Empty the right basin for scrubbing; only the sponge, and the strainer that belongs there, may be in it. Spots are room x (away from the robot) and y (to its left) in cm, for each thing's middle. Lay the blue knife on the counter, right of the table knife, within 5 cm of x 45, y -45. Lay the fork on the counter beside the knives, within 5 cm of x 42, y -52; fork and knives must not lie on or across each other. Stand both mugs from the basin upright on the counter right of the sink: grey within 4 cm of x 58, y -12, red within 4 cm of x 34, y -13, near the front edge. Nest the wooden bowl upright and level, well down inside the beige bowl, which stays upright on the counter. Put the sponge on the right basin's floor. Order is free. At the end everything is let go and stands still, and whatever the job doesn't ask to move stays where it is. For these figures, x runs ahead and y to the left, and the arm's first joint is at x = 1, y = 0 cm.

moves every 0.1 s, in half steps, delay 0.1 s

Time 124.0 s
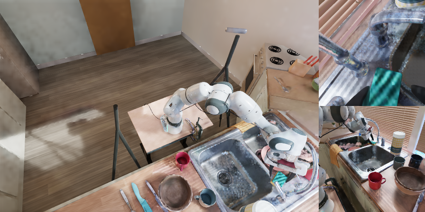C550 R677772326497590458417521551076e582676410

R520504487496506502500
R518502493496504502500
R515500494496504502500
R513500492496504502500
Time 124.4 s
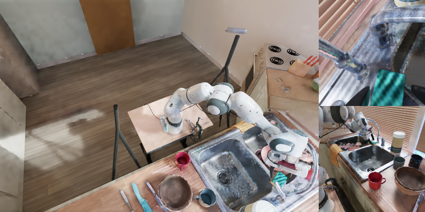C550 R678773325496590457418522553076e583677411

R512500494
R508502496
R504502498
hold
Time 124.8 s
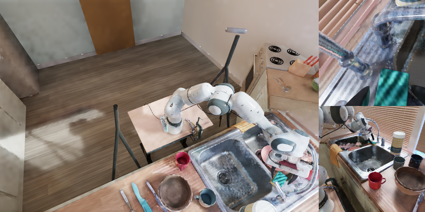C550 R680773324495590456419522554076e585679411

R497498498
R494498498
R494498501
R496498502
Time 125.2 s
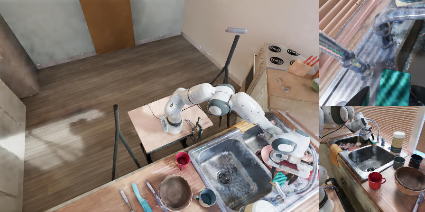C550 R680773324495589456419522554076e586680411

R498498503
R498498503
R496498502
R496498502
R496498502
R496498502
R496498502
R496498502
R496500502
R498500503
R496502505
R496502505
R498502503
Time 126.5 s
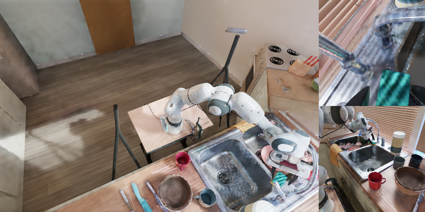C550 R680773324495589456419522554076e586680411

hold
hold
hold
hold
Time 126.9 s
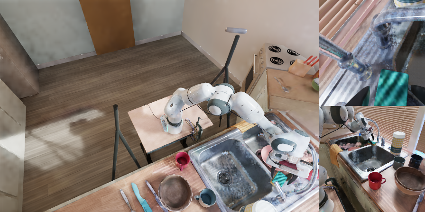C550 R679773324494590456419522554076e585679411

R503506500
R502512501
R502518501
R503520500
R504520498e516510512
R506522495e519512514
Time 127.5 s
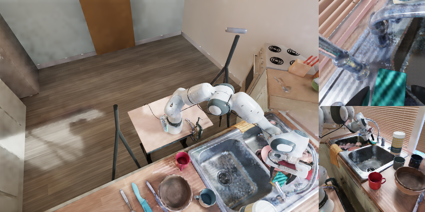C550 R678774325494590457419520555076e585679411

R508524493
R509522494
R514518495
R500500500500500500500
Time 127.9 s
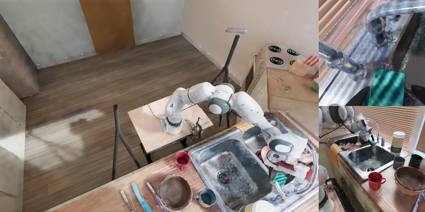C550 R677776325494590457419521556076e586679413

hold
hold
hold
hold
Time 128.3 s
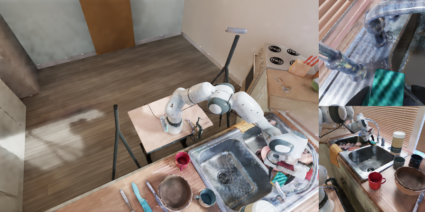C550 R677776325494591458420521556076e586679413

hold
hold
hold
hold
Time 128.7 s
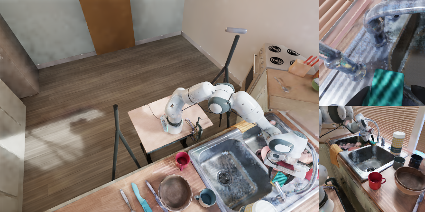C550 R677776325493590458420520556076e586679413

hold
R502502497
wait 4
R505500494499498502500
R508498489496494505500
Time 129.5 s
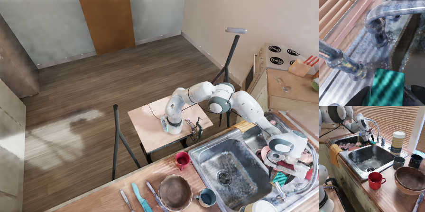C550 R677776325494590458419521555076e587679414

R511498486495494506500
R512498484493490510500
R514498481489488514500
R512498481486486515500e526524515
